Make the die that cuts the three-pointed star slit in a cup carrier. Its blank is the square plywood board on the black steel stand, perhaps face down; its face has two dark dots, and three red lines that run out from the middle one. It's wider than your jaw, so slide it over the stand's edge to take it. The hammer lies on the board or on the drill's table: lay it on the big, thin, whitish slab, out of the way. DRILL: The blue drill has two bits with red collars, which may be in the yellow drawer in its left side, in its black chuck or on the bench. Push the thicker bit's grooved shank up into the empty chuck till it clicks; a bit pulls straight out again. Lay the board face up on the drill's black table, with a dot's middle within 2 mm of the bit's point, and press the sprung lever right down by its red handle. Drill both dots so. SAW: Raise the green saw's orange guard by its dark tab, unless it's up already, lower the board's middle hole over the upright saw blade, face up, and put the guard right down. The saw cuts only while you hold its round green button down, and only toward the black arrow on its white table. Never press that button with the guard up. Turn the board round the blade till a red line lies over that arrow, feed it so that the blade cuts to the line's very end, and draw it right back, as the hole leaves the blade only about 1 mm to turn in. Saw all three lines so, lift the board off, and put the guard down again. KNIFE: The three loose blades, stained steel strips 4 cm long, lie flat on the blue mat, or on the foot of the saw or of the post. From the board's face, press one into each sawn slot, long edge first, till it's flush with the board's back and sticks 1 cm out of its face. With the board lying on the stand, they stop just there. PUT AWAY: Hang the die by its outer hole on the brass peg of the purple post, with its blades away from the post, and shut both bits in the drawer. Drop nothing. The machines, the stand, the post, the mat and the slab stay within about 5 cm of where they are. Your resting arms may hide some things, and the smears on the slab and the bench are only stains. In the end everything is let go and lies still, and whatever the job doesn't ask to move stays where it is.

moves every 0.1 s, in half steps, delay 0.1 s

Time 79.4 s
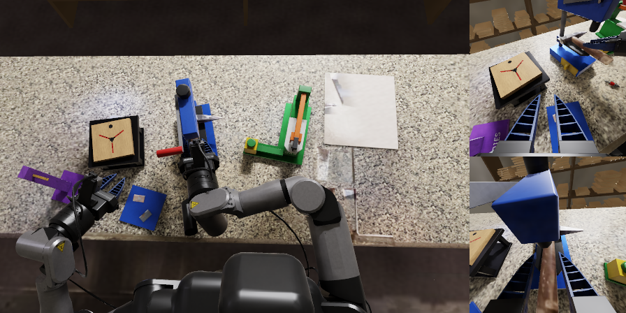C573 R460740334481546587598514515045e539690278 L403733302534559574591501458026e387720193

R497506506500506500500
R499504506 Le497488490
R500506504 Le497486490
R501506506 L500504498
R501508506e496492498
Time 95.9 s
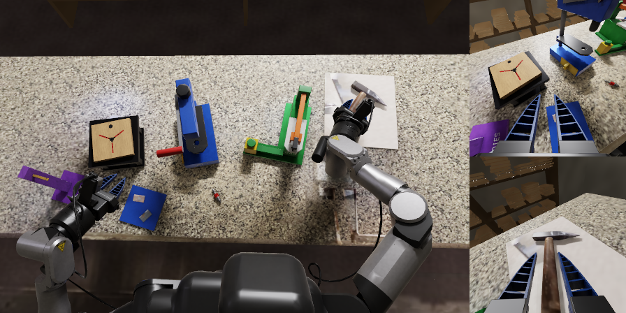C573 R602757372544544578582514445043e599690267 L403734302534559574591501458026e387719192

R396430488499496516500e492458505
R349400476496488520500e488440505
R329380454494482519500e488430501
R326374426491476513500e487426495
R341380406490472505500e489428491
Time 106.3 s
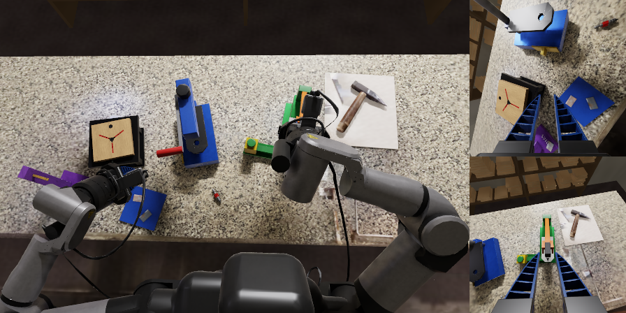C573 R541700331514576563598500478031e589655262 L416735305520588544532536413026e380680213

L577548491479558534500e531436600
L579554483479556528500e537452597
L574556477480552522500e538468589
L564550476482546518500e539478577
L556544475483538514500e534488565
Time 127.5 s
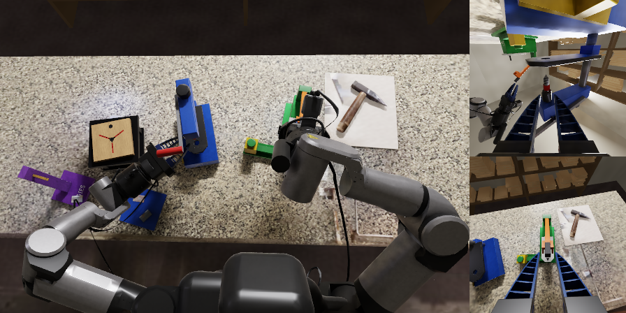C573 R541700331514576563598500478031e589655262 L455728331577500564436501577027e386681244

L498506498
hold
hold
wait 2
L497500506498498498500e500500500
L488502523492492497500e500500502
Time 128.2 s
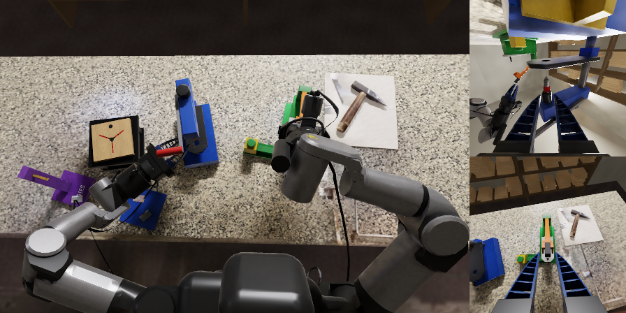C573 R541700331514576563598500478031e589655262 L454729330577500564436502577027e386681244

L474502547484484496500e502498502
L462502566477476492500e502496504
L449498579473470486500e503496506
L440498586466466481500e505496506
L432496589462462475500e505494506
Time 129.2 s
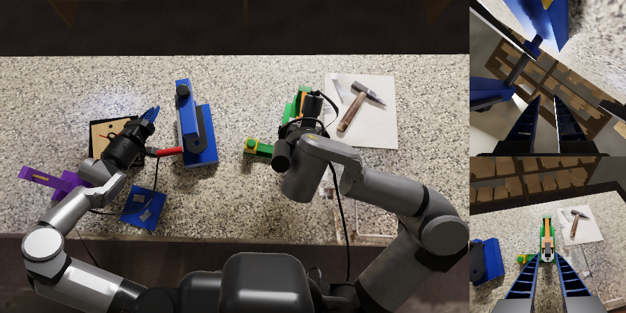C573 R541700331514576563598500478031e589655262 L425732364536529588425566509027e387679246

L470490523456464442500e505492506
L489486513456468440500e505492506
L502486504458472442500e505492506
L514482495463476443500e505490506
L525476490467480449500e504492504
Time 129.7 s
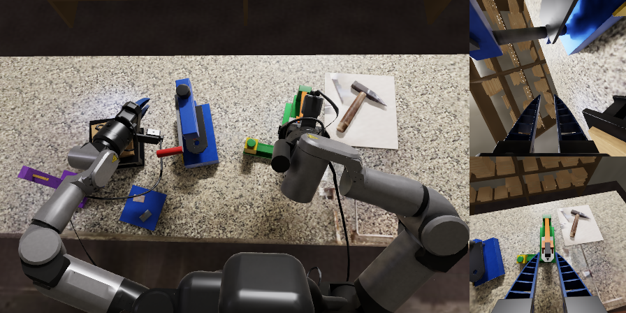C573 R541700331514576563598500478031e589655262 L420732367530549582473587458027e388678247

L529472489472486456500e504494504
L529474489477490464500e504494504
L523478492483492473500e502496504
L518484496491498485500e502498502
L508490499497500494500e502500502
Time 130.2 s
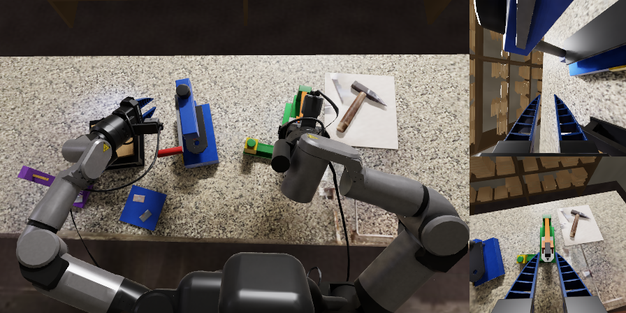C573 R541700331514576563598500478031e589655262 L426727364539555574507578438027e389676247

L502496502
L502496502
hold
hold
L504502498498500496500e500502500
L509516487491500491500e500504500
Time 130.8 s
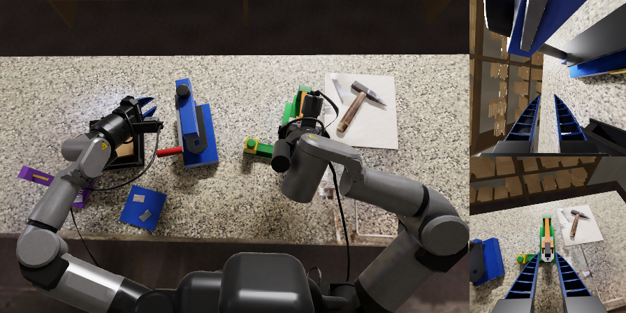C573 R541700331514576563598500478031e589655262 L427727363540555573508577437027e389676248

L518534472480500484500e500506502
L526546459472500477500e500508502
L537550448467502471500e498512504
L547548441463502465500e498514504
L554538437460504460500e498516504
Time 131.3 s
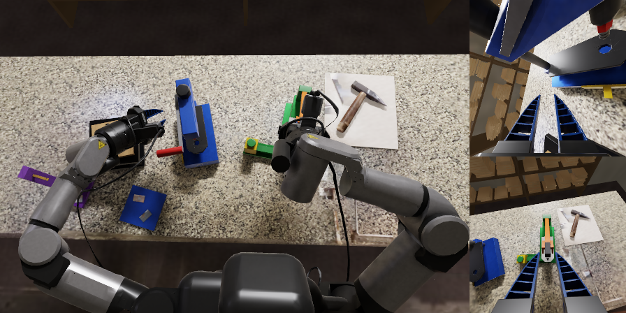C573 R541700331514576563598500478031e589655262 L434736354552561560521559422027e388678248

L558522434462504455500e498516504
L556508437466504455500e498516502
L555494443468506455500e498516502
L550482451472506456500e498516504
L541472462478504460500e498514502
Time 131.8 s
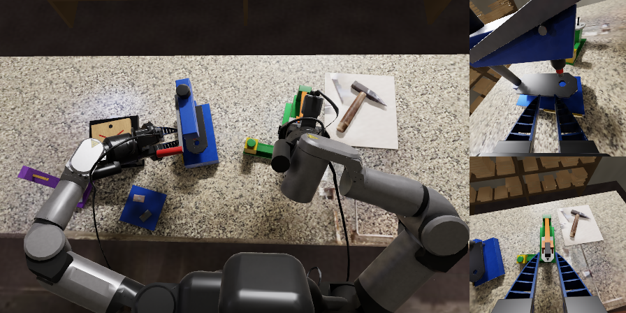C573 R541700331514576563598500478031e589655262 L448738338578550538533519408027e388682249

L529470471483502465500e498510500
L518476482487500473500e498508500
L509486491495500484500e500506500
L504496496e500504500
hold
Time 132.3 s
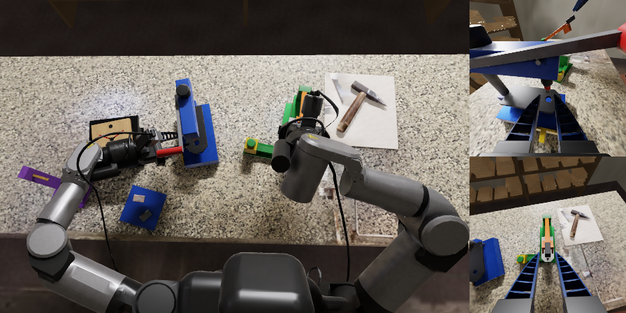C573 R541700331514576563598500478031e589655262 L454733332588534532534500406027e388684249

hold
hold
hold
L508500501
L512500503
L514498505
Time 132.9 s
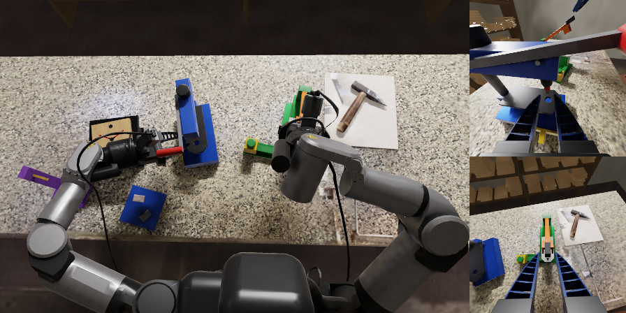C573 R541700331514576563598500478031e589655262 L455733332588534532534500406027e388684249

L513496505
L513494505
L510496503
L510496503
L511496505
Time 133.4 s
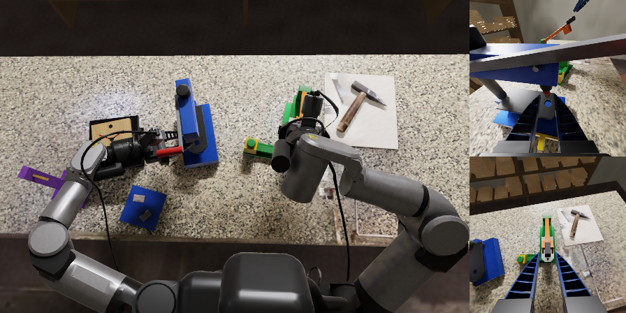C573 R541700331514576563598500478031e589655262 L458733333588534532534500406027e388685250

L513496505
L508496503
L508496503
L509496505
L512496503
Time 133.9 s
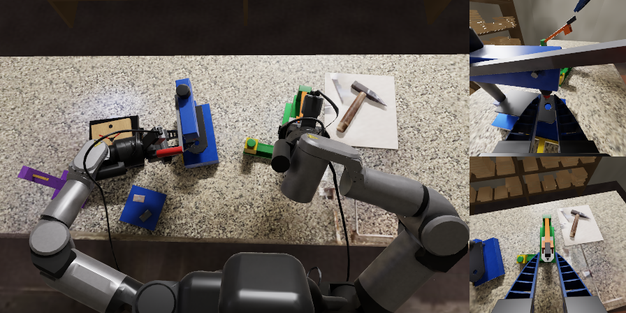C573 R541700331514576563598500478031e589655262 L459733334588534532534500406027e389685250

L510496503
L510496503
L509496505
L506496503
L502496502
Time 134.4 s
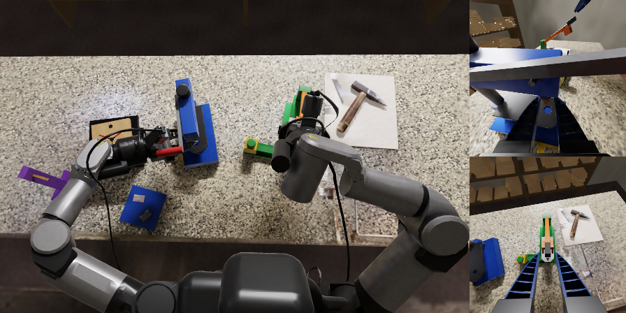C573 R541700331514576563598500478031e589655262 L461732334588534532534500406027e389685251

hold
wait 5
L500500500500500500473
L500500500500500500473
L502500500500500500486
L502500500500502500487
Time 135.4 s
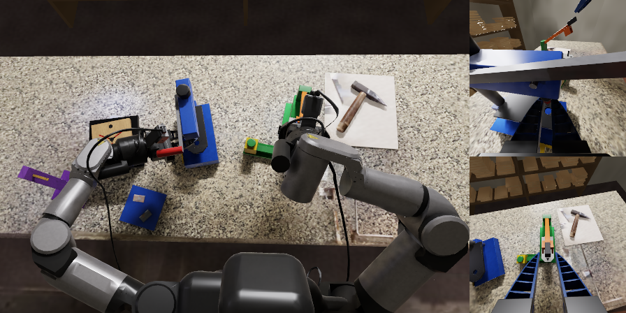C573 R541700331514576563598500478031e589655262 L461732335588534532534500406014e389685251

L502500500500502500487
hold
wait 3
L500504500
L500510502
L500510502
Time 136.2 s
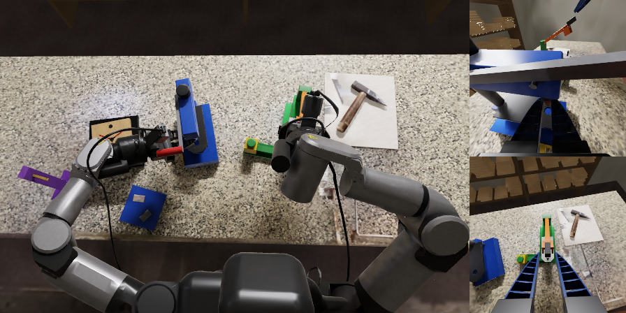C573 R541700331514576563598500478031e589655262 L462732335589534532533501406014e390685252

L498504500
L498496500
L498492502
L498486502
L498484500
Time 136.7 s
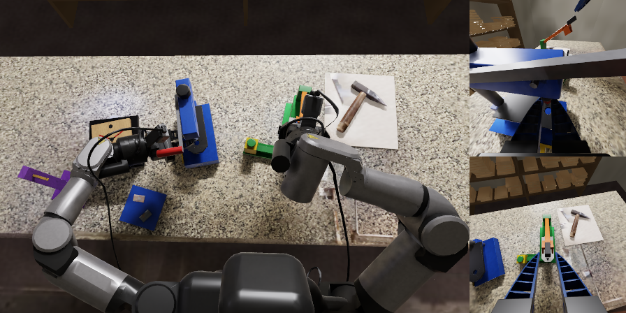C573 R541700331514576563598500478031e589655262 L462732335589534531533500406013e390685252

L496486500
L500490498
L502488498
L502488500
L504490502
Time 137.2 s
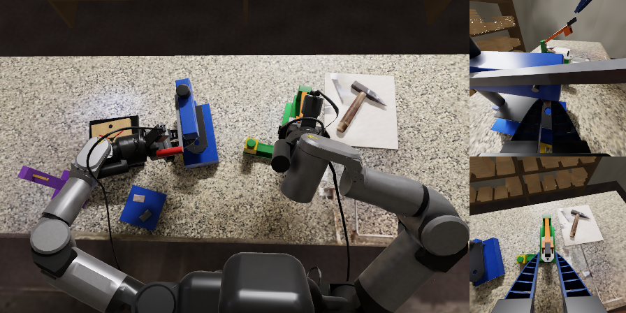C573 R541700331514576563598500478031e589655262 L461731335588535532534500406013e390684252

L502490502
L500488504
L500488504
L500490504
L500490504
L500490502
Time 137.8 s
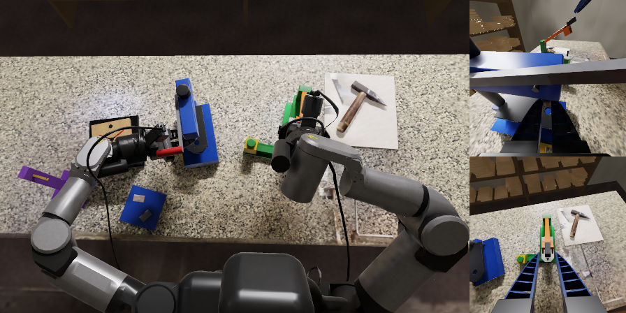C573 R541700331514576563598500478031e589655262 L461731335588535531533500406013e390684252

L500488504
L500490504
L500490502
L500490504
L500490504
L500490504
L500488504
L500488504
L500490502
L500494502
L500498502
L500500500
L500500500
L500504500
L500508500
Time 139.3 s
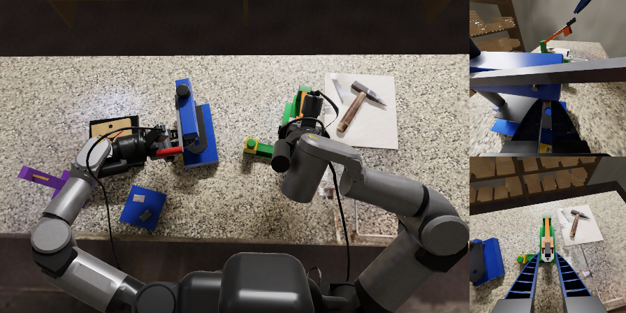C573 R541700331514576563598500478031e589655262 L461731335589534531533500406013e390684252

L500512500
L500514500
L500512500
L498512498
L498512498
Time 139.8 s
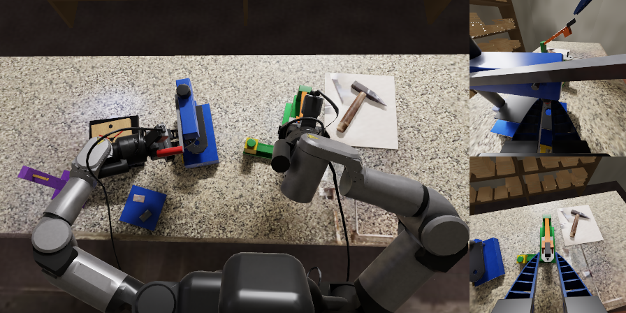C573 R541700331514576563598500478031e589655262 L462731335589533532533501406013e390685252

L498512498
L498512498
L498512498
L498512498
L498512498
L498512498
L498512498
L498512498
L498512498
L498512498
L498508498498498502514
L498502498498498502514
L500500498498500500511
hold
L496504500
L496504500
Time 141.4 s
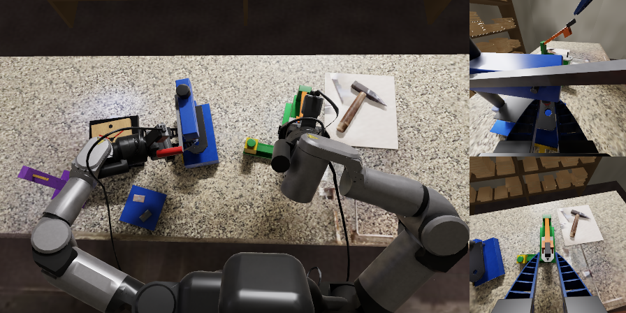C573 R541700331514576563598500478031e589655262 L462731335589534532534500406026e389685252

L498504500
L498504500
L498504500
L498504500
L498504500
L498504500
L498504500
L498504500
L498504498
hold
L481502494e495498492
L450502483e488496479
L440502479e486494475
L465502489e491496485
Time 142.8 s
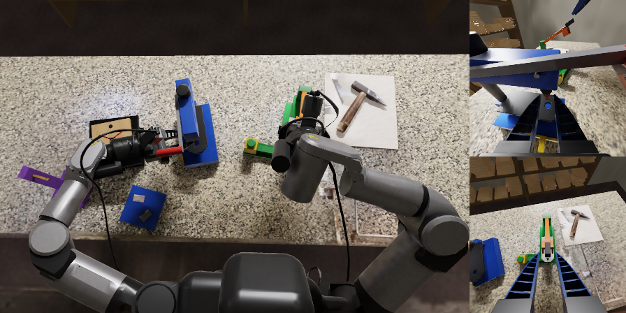C573 R541700331514576563598500478031e589655262 L456731333589534531533500406026e389684250

L492502497
hold
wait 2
L498498504502498500500e500498498
L496492518504494500500e500498500
L492482539508486497500e502498502
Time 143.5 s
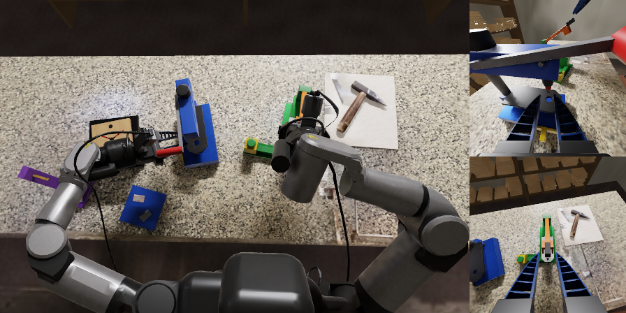C573 R541700331514576563598500478031e589655262 L453731333588534533535501406026e388684249

L486470562512480495500e503496506
L477464576514474495500e505496508
L464458590516468497500e507494507
L451454599516462497500e507492509
L438454606516456497500e509492511
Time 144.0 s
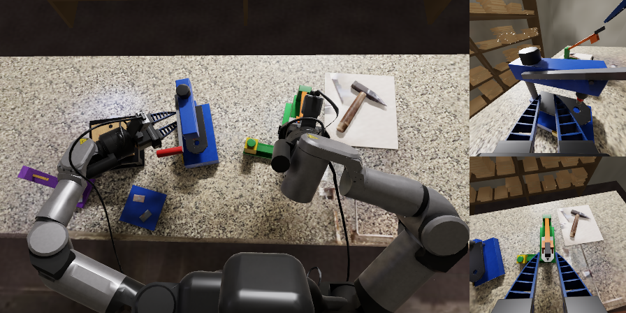C573 R541700331514576563598500478031e589655262 L446723352579525556556509418026e389683250

L424456608514452499500e509492511
L407460603510448499500e509490511
L394464594506446501500e511488513
L385474581500446502500e511486513
L378484568494444503500e513486513
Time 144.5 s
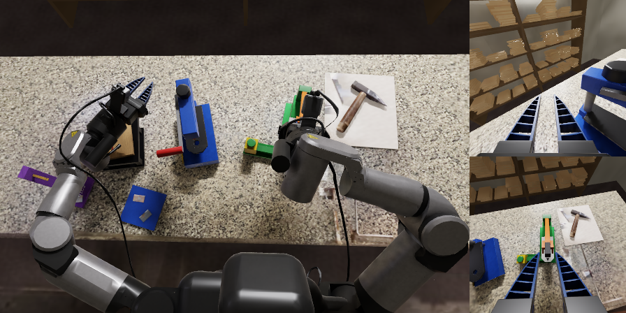C573 R541700331514576563598500478031e589655262 L422713378544519588587515453026e391681253

L374496550488444503500e513486513
L380508529482448502500e513484513
L389520512478452500500e515484513
L401530495472456501500e515484513
L418536478468460499500e515484511
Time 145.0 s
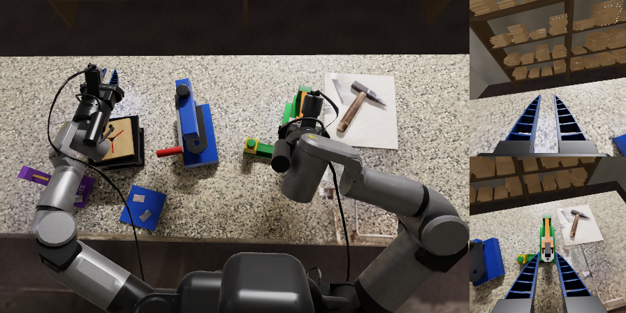C573 R541700331514576563598500478031e589655262 L388718386495537593599513500026e395677257

L436540464465466493500e513482509
L456542454463474491500e515482509
L475540448463478489500e515482509
L493536444463484489500e515482507
L509532443465490487500e513484507
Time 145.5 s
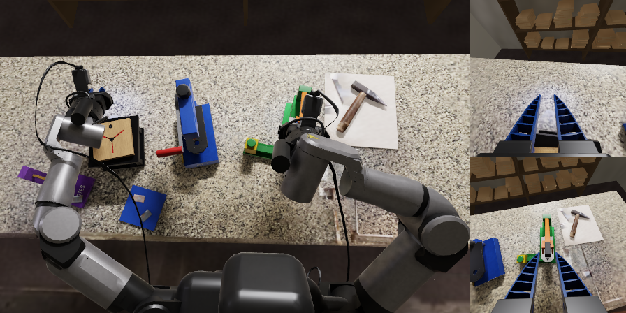C573 R541700331514576563598500478031e589655262 L378729375479564574598510519026e398673259

L519524442466492485500e511484505
L527518445471496487500e510484503
L532512455475500486500e508486503
L530508459479502488500e508488501
L527502467485502489500e506490499
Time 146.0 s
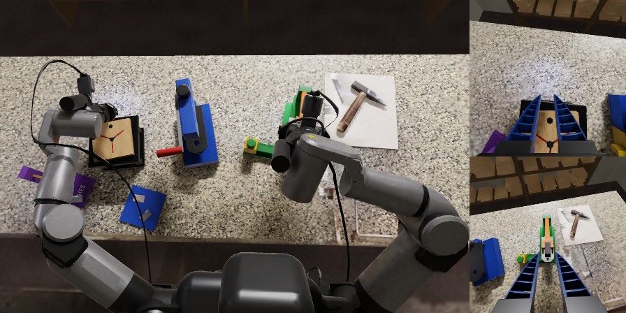C573 R541700331514576563598500478031e589655262 L384735360487585551598502521026e401669260

L520500476489502493500e504492500
L513500487494502497500e502496502
L506498495e502498502
hold
hold
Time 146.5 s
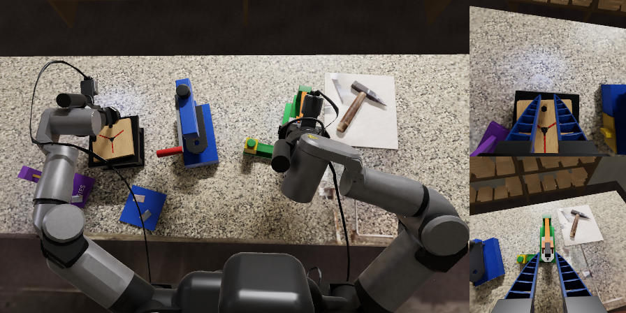C573 R541700331514576563598500478031e589655262 L387736357491588546598500520026e402668260

hold
hold
L498508498500500500520
L494518499500500500520
L492526499498500500511
L490528497
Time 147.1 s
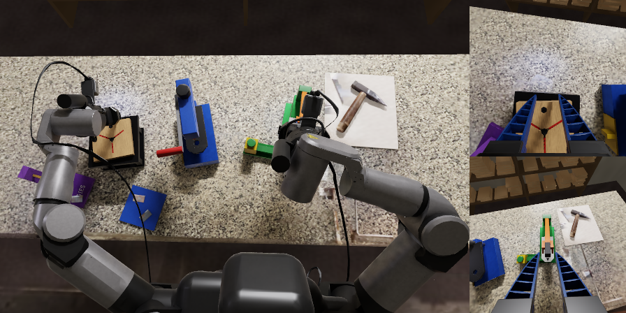C573 R541700331514576563598500478031e589655262 L387737357491588547598500519045e401669260

L492526501
L492526499
L496520498
L498514496
L497508494
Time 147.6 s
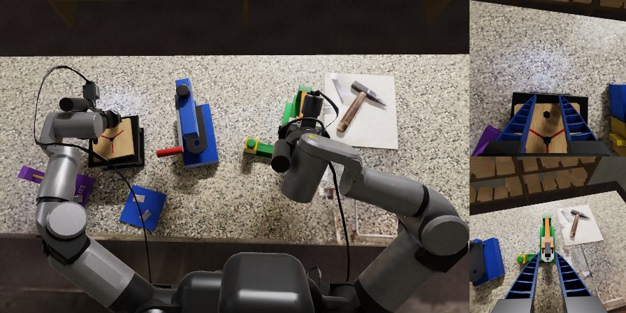C573 R541700331514576563598500478031e589655262 L385742357491588546598501519045e401671261

L497506492
L501504484
L504502476
L505500469
L505502469
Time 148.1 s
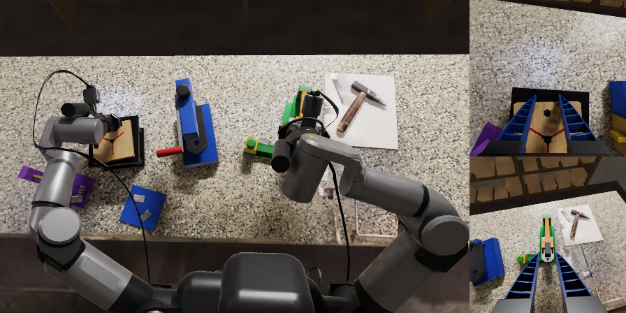C573 R541700331514576563598500478031e589655262 L386743353490588546598500519045e398669257

L505502471
L505502471
L505502469
L507500471
L504502482
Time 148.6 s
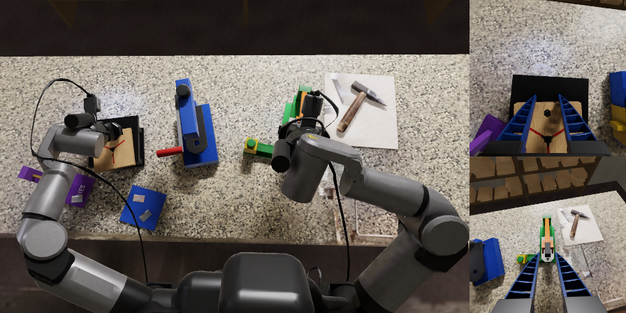C573 R541700331514576563598500478031e589655262 L387743346490588546598500519045e394667250

L503502484
L502502480
L504502480
L501498490
L500494500
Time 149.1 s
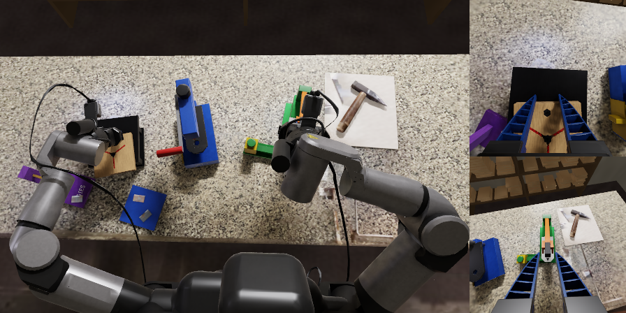C573 R541700331514576563598500478031e589655262 L388743342491588546598501519045e392666247

L498490504
L501490506
L500488504
L500490502
L502480500
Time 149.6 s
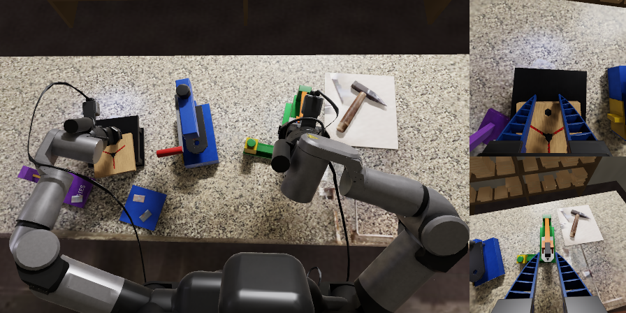C573 R541700331514576563598500478031e589655262 L387741342490588546598501519045e392666247

L502474496
L502468498
L502470496
L502480498
L500492500
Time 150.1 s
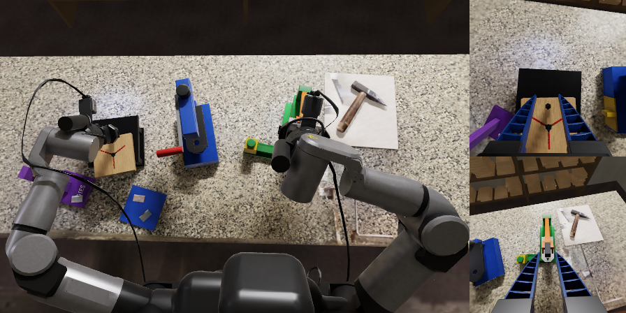C573 R541700331514576563598500478031e589655262 L388735341491589546598501519045e392665245

hold
hold
L496498502502500500500e498502496
L487494509508502503500e495502492
L474488519515504507500e491504487
L460480526519506512500e488506481
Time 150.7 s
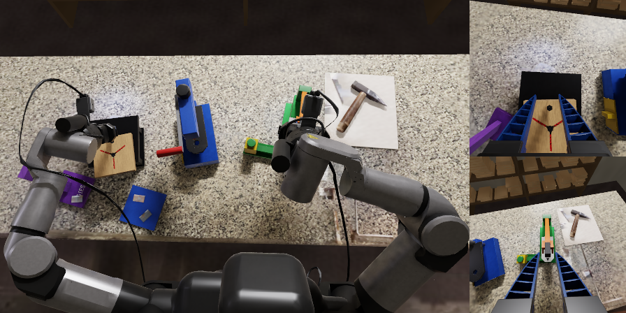C573 R541700331514576563598500478031e589655262 L386733343490586550598501518045e391665244

L451470535526508516500e484510477
L447464535530512517500e481512472
L443456533534514521500e479512464
L444448529536516525500e478514460
L452438527539520527500e478516458
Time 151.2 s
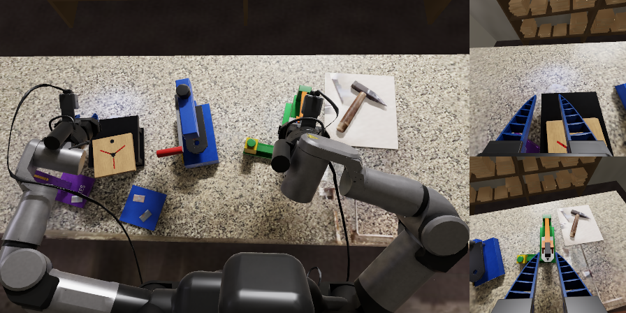C573 R541700331514576563598500478031e589655262 L371721353482564575598516509045e386668236

L462434520539524531500e480518454
L471432509539526533500e479518452
L488432497537528533500e481520450
L501436486537530533500e483522447
L518440476535532535500e485524447
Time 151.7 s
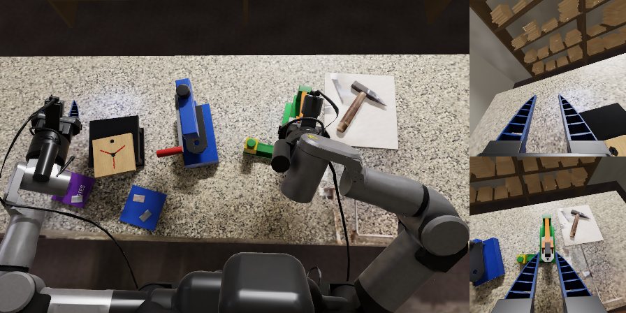C573 R541700331514576563598500478031e589655262 L366704356489532594591541497045e382672225

L533446467533534533500e487524449
L548452457531536533500e491522451
L549466447527534530500e493522450
L557478442523534530500e496522452
L561488440521532526500e498520456
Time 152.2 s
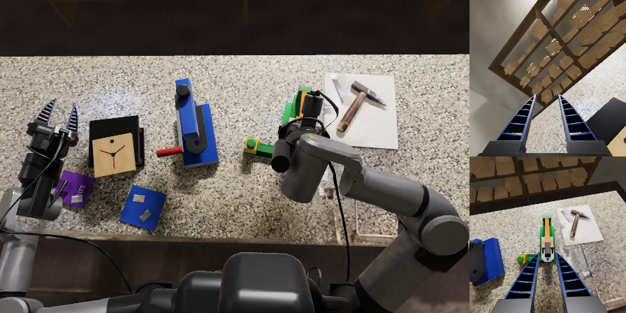C573 R541700331514576563598500478031e589655262 L377692346515504599571570487045e379678212

L561494438518530524500e500520460
L555504439514528521500e501518464
L549508445512524517500e501514472
L540510454509520513500e502512478
L529510465507514509500e501510484
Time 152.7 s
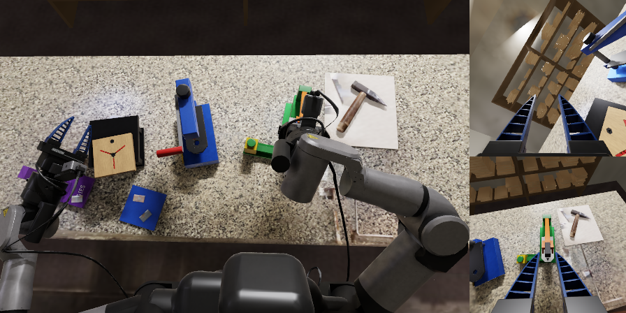C573 R541700331514576563598500478031e589655262 L392691330541495591550585482045e379683203

L516506480503508506500e501506490
L509502491e500502496
L504498498
hold
hold
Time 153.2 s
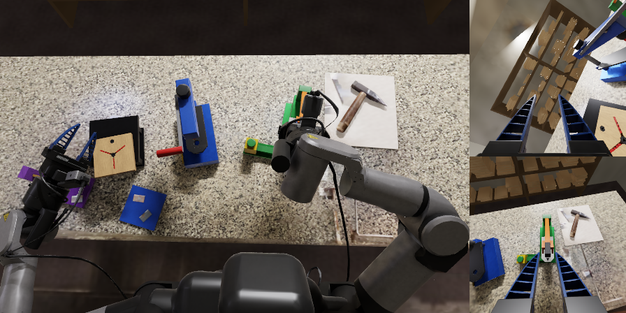C573 R541700331514576563598500478031e589655262 L394692327544495590547586482045e380686199

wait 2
L493516487e501510490
L473562450496500496500e505532465
L457620410491500491500e512558439
L467660381489502485500e521578426
L500670373486506479500e529586427
L528646389488508477500e533578441
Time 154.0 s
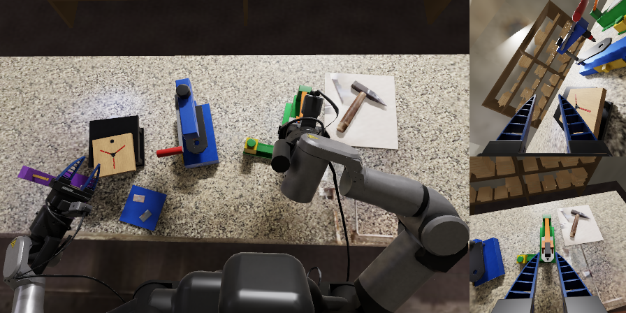C573 R541700331514576563598500478031e589655262 L389717307546497589552582475045e382695190

L532592429492508483500e525554466
L516536472497504492500e511524489
L502506496
hold
hold
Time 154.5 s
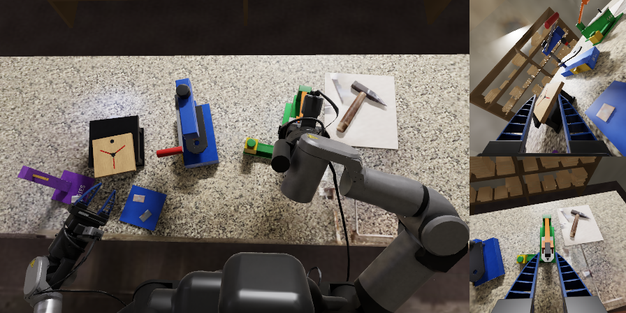C573 R541700331514576563598500478031e589655262 L394733295550497587558575469045e386706183

hold
L492502503505500506500e500508504
L479506508512498521500e499520512
L461514514522498538500e498536524
L448520521529498550500e496548539
L444526525531498555500e496554549
L448532527529498554500e499552554
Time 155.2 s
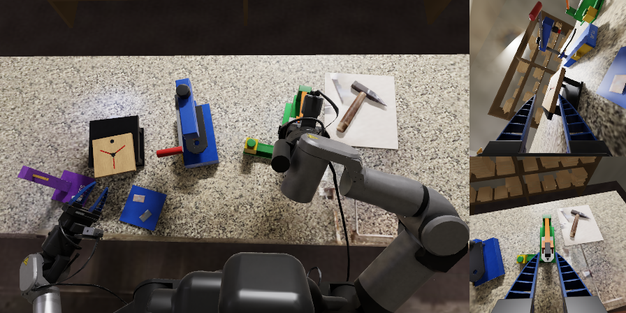C573 R541700331514576563598500478031e589655262 L385736298550498586532593484045e386713188

L456534526524498546500e499546554
L470528523517500535500e500534546
L483518516510500521500e501520530
L493506509505498508500e501508512
hold
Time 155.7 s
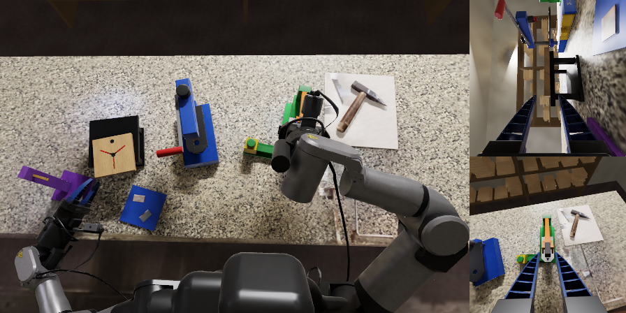C573 R541700331514576563598500478031e589655262 L377743303550500587500600500045e386721199

hold
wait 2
L510502519e499502508
L533502553e498508520
L542496564e498510526
L527494536e500506518
